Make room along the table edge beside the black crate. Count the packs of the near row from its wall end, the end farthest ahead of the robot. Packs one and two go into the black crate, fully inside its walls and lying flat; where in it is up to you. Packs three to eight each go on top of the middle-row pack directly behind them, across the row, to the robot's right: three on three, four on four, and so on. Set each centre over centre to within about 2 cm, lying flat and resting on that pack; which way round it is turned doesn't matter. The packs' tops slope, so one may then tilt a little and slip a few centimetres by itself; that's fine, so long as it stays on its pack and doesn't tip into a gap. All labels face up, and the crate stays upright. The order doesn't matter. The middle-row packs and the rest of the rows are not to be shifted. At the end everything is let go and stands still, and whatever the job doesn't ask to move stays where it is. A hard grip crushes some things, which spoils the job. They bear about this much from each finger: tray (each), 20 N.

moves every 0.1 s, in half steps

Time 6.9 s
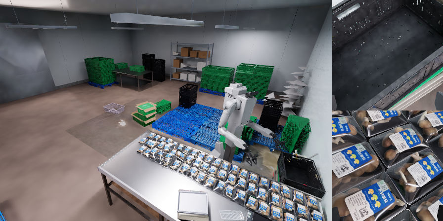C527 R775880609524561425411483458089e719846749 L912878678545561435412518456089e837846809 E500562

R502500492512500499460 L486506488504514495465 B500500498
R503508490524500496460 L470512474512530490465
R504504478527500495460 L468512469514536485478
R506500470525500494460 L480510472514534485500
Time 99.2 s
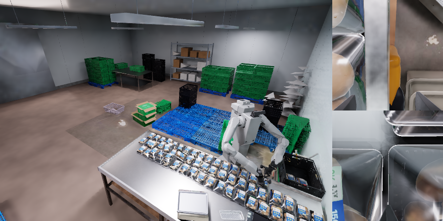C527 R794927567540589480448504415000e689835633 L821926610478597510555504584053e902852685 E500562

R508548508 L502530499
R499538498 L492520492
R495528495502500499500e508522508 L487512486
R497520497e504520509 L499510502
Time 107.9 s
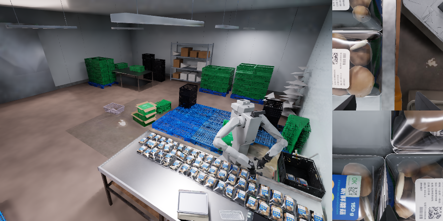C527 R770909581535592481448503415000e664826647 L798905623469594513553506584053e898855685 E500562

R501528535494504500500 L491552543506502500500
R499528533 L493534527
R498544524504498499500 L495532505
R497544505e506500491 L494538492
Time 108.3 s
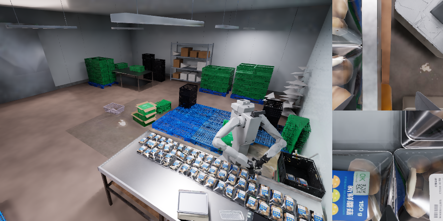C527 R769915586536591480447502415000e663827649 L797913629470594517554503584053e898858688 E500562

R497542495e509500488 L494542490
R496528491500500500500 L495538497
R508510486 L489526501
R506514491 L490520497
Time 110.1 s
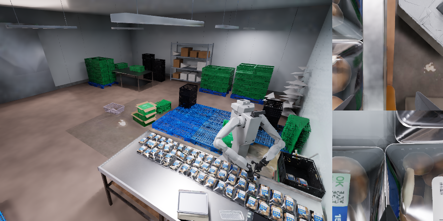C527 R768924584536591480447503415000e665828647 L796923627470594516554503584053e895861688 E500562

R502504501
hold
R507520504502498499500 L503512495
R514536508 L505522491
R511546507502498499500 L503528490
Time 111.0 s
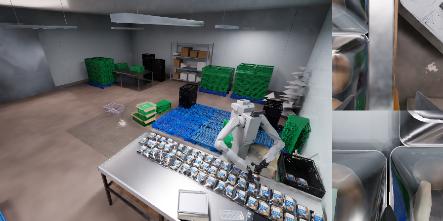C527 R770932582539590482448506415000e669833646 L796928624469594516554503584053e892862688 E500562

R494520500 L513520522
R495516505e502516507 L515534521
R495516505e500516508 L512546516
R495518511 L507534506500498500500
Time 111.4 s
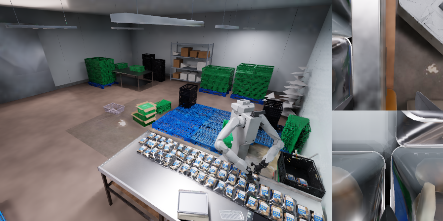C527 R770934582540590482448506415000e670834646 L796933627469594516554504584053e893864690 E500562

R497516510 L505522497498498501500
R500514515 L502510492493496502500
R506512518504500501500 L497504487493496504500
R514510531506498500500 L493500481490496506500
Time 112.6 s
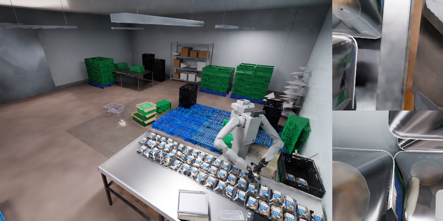C527 R768921581545589495454518413000e666828646 L793928624459591499546521586053e896865695 E500562

R483430555510494494500 L456380501488496505500
R496456555510496494500 L468414496490498506500
R509484542510498494500 L484456481490500506500e497500495
R524500535510496494500 L499486473493498502500
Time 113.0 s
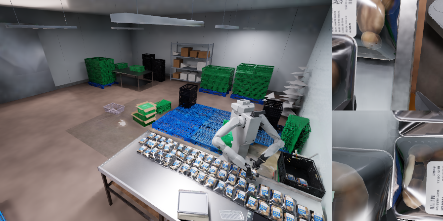C527 R763914584545589494454517413000e661823649 L788915626457590498546524585053e896864694 E500562

R528500536512494493500 L500492477493496502500
R528500536512494493500 L495490480493496502500
R528498536510496492500 L493488480493498502500
R528498534510496492500 L494488478491498502500
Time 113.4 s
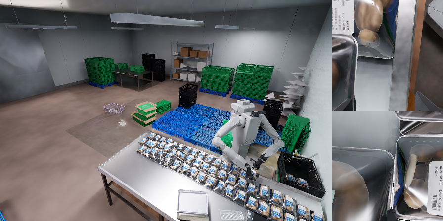C527 R763914584545589494454518413000e661823649 L788916626458591498546523586053e896864695 E500562

R528498534510496492500 L494488478491498502500
R526498536510494492500 L494486478493498504500
R526498536510494492500 L494486478493498504500
R526498536512496493500 L494486478493496502500
R514498510512494493500 L482486452493496502500
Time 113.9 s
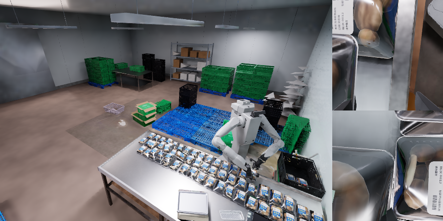C527 R763914584545589495454518413000e661823649 L788916626458591499546522586053e895864694 E500562

R505498483512494493500 L470486426491496504500
R496498460508494494500 L458482404491496504500
R500494454506494493500 L456476401490496506500
R503496459508494494500 L456476409491496504500
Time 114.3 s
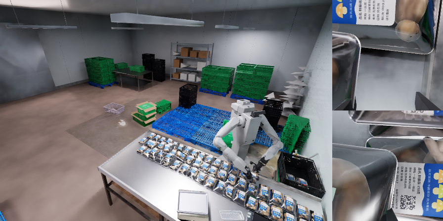C527 R758914573545589496455519413000e663822646 L784917615459591498545523586053e888865687 E500562

R504498462510494494500 L457478412493496504500
R503498459508494492500 L456478409493496504500
R503498457508494492500 L455478407493496504500
R511498480508494492500 L465476431493498504500
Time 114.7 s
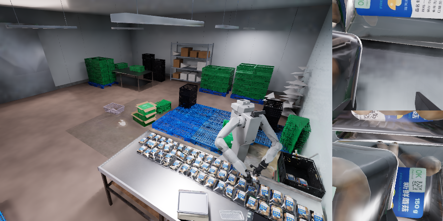C527 R751914559545589497456519412000e669822641 L778918600459591497543523587053e878863678 E500562

R514502479508494494500 L465478431493498504500
R512506472508492492500 L465484422493496504500
R512506470508494494500e537522479 L461484421492496506500
R523520485508494494500e535532485 L467496437490498506500
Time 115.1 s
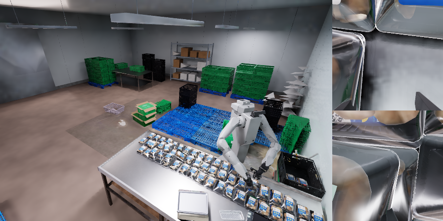C527 R748915550544590497457518412000e673823637 L775919591459591496542522588053e870862673 E500562

R530546504510494492500 L479518455493498504500
R531556523510494494500 L487524470493498504500
R533546530510494494500 L487514478493498504500
R519522505508496494500 L503500497498500501500
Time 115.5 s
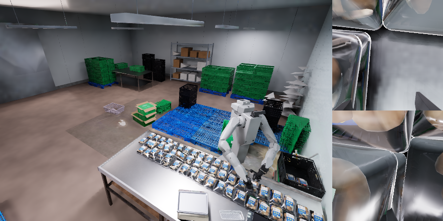C527 R748921546545589497457519412000e679828635 L773924588458591496543524587053e867862672 E500562

R503514482505498495500 L512492518501502498500
R495510474 L519494524503500497500
R488500466496502501500 L526494528505502495500
R484494460493504504500 L531494531508502494500
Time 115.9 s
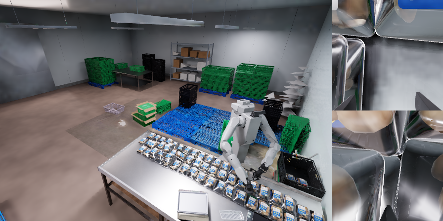C527 R748924544547588500459522412000e683829633 L773921591458591497544523586053e869862673 E500562

R488474476495502505500 L526480519505500495500
R493454486 L513462506
R503430495e473482509 L505442497
R500420494e468478510 L503430495
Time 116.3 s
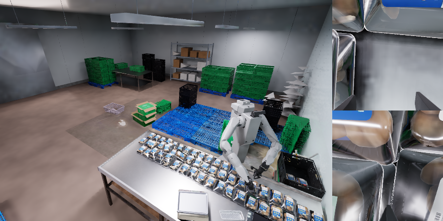C527 R749914541545589498459519411000e681827633 L777915594461592500545520587053e873860673 E500562

R490426497 L501428496e513488491
R489434501 L505434497e510488492
R494456498 L506464500
R496482499 L506490500
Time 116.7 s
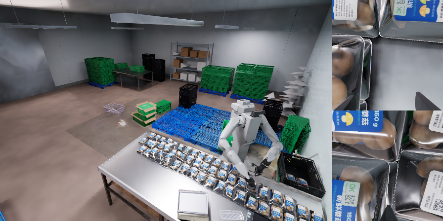C527 R747904541545589498458519411000e677822634 L776903593460592499545521587053e874858671 E500562

R497496497 L506500500
L508502500
L506502500
L506504500
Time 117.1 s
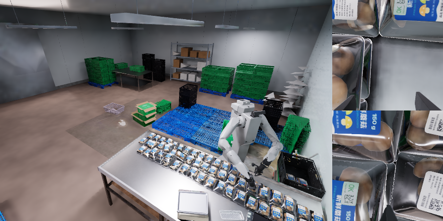C527 R747903540545589497458518411000e677821634 L776903593460592499545521587053e874858671 E500562

L504504501
L504502501
hold
hold
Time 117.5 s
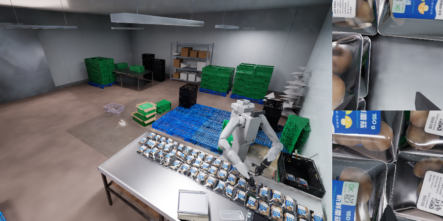C527 R747903540545589497458518411000e676821635 L777903593460592499545520587053e875858671 E500562

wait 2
R499502529498502501500 L498502524502502501500
R500504556497504503500 L496502547504502501500
R495506581497504503500 L497504564506504500500
R486514583498504506500 L496510569508504500500
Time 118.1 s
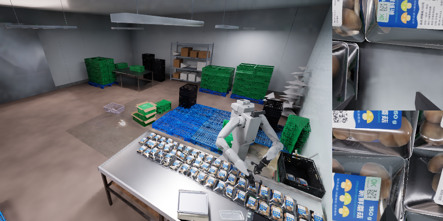C527 R748902549543590493456514412000e669821640 L777903601461592502546518587053e877859674 E500562

R487512579499504504500 L495508563506504500500
R494506575497504503500 L495504563506504500500
R494504577497504503500 L495502563506504500500
R496506584497502503500 L494502567506504500500
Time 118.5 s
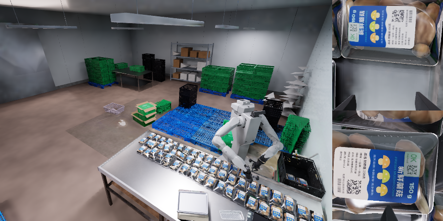C527 R748902564540591489453510412000e660819648 L776903613462592506548514586053e881861677 E500562

R491510558 L498504545
R493510558501504504500 L498506545504502499500
R494506562497506505500 L496504555506502500500
R505502582497502503500 L497504565506504500500
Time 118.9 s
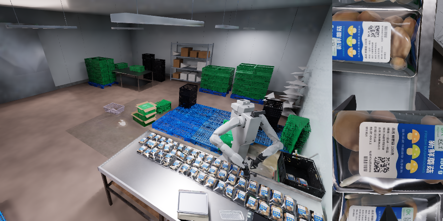C527 R747903575537592485450506414000e654818655 L775903623462592510550511586053e883862681 E500562

R498506560 L495504548504504499500
R491512556499502504500 L496504545504502499500
R494508562497504505500e476482527 L494504552506502502500
R500506585499504504500e473478532 L497506564506504500500
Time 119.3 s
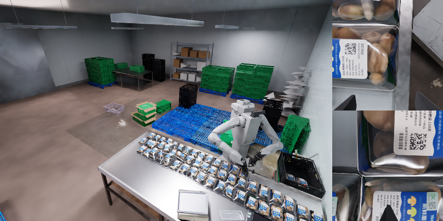C527 R746905588533593483448503415000e650816660 L774903633463592514551508585053e885864684 E500562

R497504557 L498506547504504499500
R496514536 L494524538504504499500
R494540544498502501500 L493540535
R500550556 L492548539504502501500
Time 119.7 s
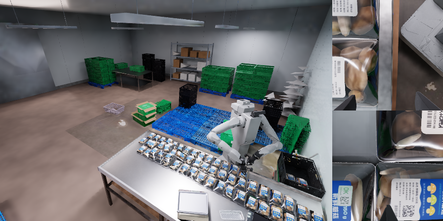C527 R746908596532593480447500415000e647815664 L773907641464591518554505584053e885866687 E500562

R501540550 L494536529
R499538520 L495536509
R498538499502502499500 L495540495
R499540496 L496542491
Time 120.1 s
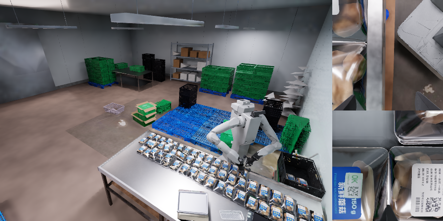C527 R744915600531593482446502416000e647816665 L773915643464591519553504585053e885868690 E500562

R500538500 L495534497
R505528505502498499500 L493526502
R503522503 L492520500
R501520498 L492516498
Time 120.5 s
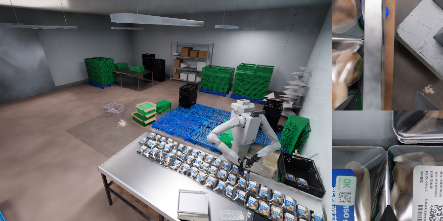C527 R744920600532593483446503416000e648818664 L773919643464591519553503585053e884869691 E500562

R502520501 L493518496
R502520501501498498500 L492518498
R501520502 L492518498
R500520500 L492516500
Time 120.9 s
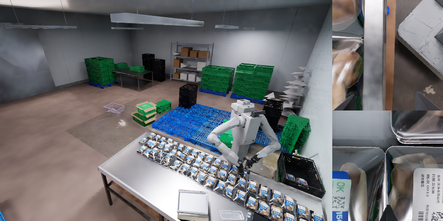C527 R744922600532593483447503415000e649819663 L773922643464591519553503585053e883870691 E500562

R502514501 L492510500
R501508502 L494504500
R503504503 L494502498
R501504502 L494502498
L494502498
L494502500
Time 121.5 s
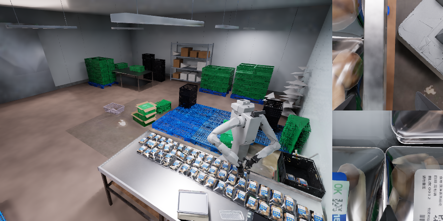C527 R744924600532593483447503415000e649820663 L772923642464591519553504584053e883870691 E500562

L496502501
hold
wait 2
R507518506502500499500 L501512496
R511536513 L500520494502500499500
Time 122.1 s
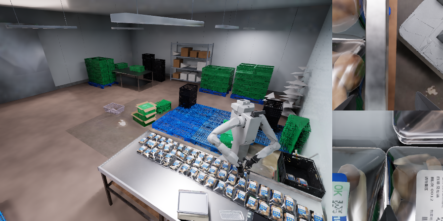C527 R745925600533593483447504415000e650821663 L772924642464591519554504584053e882871691 E500562

R509546513505500497500 L500528494
R506546508 L497528497
R497536495 L493520494
R494532498504498499500 L491512487
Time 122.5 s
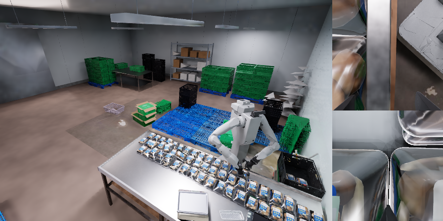C527 R746931600535593484447505415000e652824662 L772928641464591520554503584053e881871691 E500562

R494526498 L501514502
R494520500 L513520520
R497514503 L516534519
R497514505 L512546516
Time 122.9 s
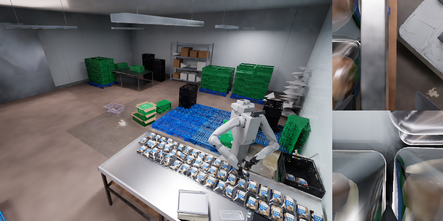C527 R745934599536592485448507415000e653825661 L771930643463591520555504584053e881872692 E500562

R497514505 L507536504500498500500
R498512508 L507524498498496501500
R503510513 L503514490493496502500
R508508517 L502510484491494502500
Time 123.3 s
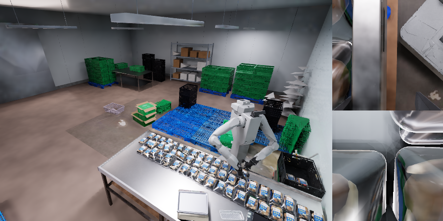C527 R745935599535592485448506415000e653825661 L771933643461590518554506584053e881873694 E500562

R515508529504498499500 L497504474491494504500
R523508539507496498500 L492500469491494504500
R525496538512496495500 L492500467486492507500
R526484536517494492500 L497502464483490508500
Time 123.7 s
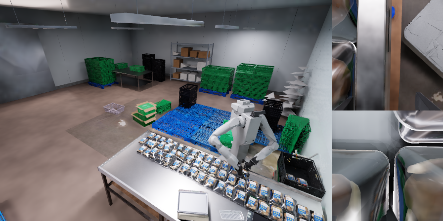C527 R745934599533593484447504415000e653825661 L770934643459590516552509585053e881874696 E500562

R523464531523490485500 L495488457479488509500
R523448523528488481500 L492474454477486510500
R516436519527490483500 L481448456477488510500
R507434519523492485500 L476426458477488510500
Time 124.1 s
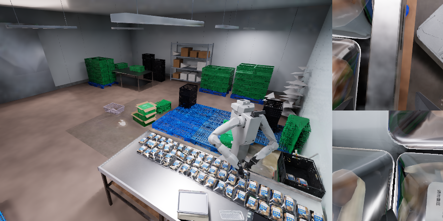C527 R745924598540591496453517414000e650820661 L769931641455589506546518587053e882875698 E500562

R489432541515494490500 L462398479483492510500
R476430560510496492500 L453382498488496507500
R488458559512496495500 L469416494490498506500
R503486542512498495500 L480454476488498505500
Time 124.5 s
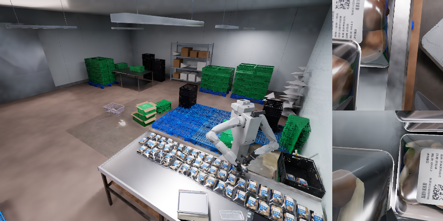C527 R738914601541591497453519414000e645813667 L762915644452588503546521586053e882874697 E500562

R520500532510496494500 L494482467489494503500
R526500534510496492500 L500490469491494502500
R526500534510496492500 L500490469491496502500
R526500536510496492500 L500490469491496502500
R526500536510496494500 L500488469491496502500
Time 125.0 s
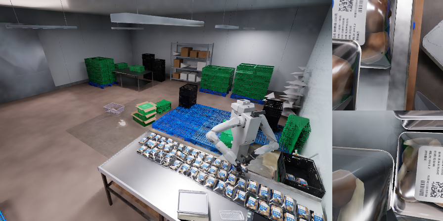C527 R738914601541591497453518414000e645813667 L762915644452588503546522586053e882874696 E500562

R526500536512496493500 L500488469491494502500
R526500536512496493500 L498488468491494502500
R526500536512496493500 L498488470491496502500
R526500536512496493500 L498488470491496502500
R514500510512494493500 L486488444491494504500
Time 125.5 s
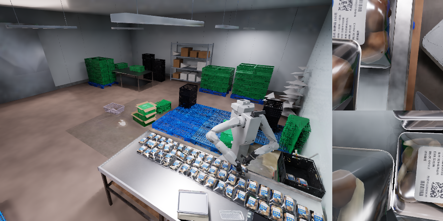C527 R738914601541591497453518414000e645813667 L762916644453588503545521587053e881874695 E500562

R503500482510494492500 L474488419491494504500
R496500460510496492500 L465484398489494503500
R495498455508496494500 L460478394489494503500
R500500461508496492500 L462478403491496504500
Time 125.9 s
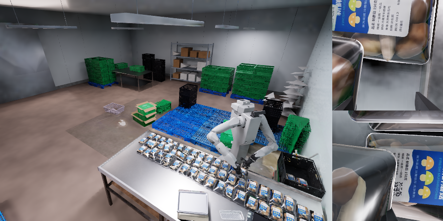C527 R731914589540592498453518413000e647814663 L757917631453588502544521587053e874873689 E500562

R502500463510494492500 L461480405491496504500
R502500461510494492500 L459480404491494504500
R501498457508494492500 L458478402491494504500
R511500480508494492500 L469478423491496504500
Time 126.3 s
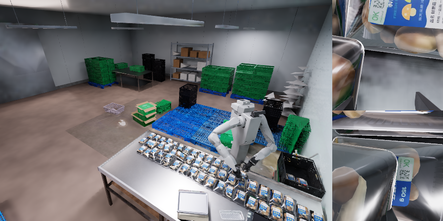C527 R726914576540592498454518413000e651816658 L752917618453589501543521588053e864871682 E500562

R511504480510496492500 L468480425491496504500
R509510475512494493500 L468486417493496504500
R507510473510494492500 L466484416493496504500
R521524485508494492500 L475498431491496504500
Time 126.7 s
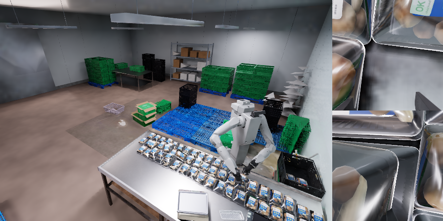C527 R722915566540592499455518413000e655818654 L748919608454589502543521588053e857869677 E500562

R529542501508494492500 L485518446491496504500
R533548517510494492500 L489522462491496504500
R535542530512494493500 L493516473493496504500
R516528509510496494500 L508508494496496501500
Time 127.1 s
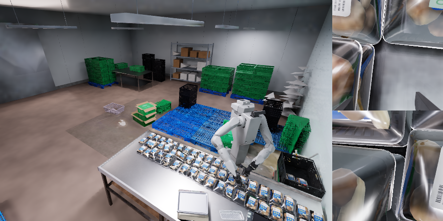C527 R722920562541591498455518412000e659821650 L746921605452588501544523587053e854869676 E500562

R499520487507498496500 L523504514501498498500
R493514480 L528504518
R489502470498500501500e512516493 L535504524505500495500
R483494462491504504500e506512500 L535500532508502494500
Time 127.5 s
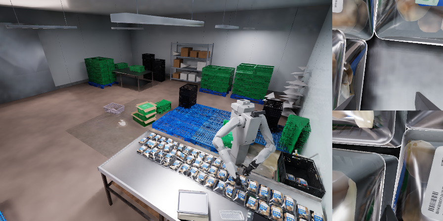C527 R721923560542591502457522412000e662823648 L749921607453588501543522587053e857869677 E500562

R489474478495504503500 L521480522505502495500
R490464497 L509462506
R500438500 L505446497
R493422494 L503432495
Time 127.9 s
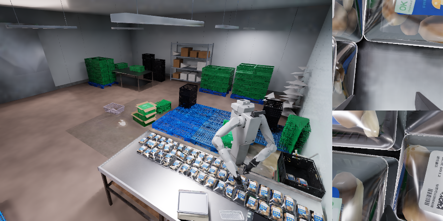C527 R722916559541591501456521412000e660821649 L751914611455589504545519587053e860868676 E500562

R492414490 L503430495
R494420492 L508436494
R497454497 L509464498
R497482497 L507488498
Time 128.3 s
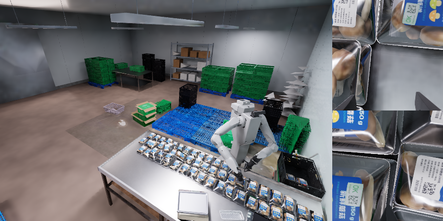C527 R721902557542591499456519412000e657816650 L751903610455589503545521587053e862865673 E500562

R496498499 L506500500
R495504503 L506502500
R498504501 L506502500
L506504500
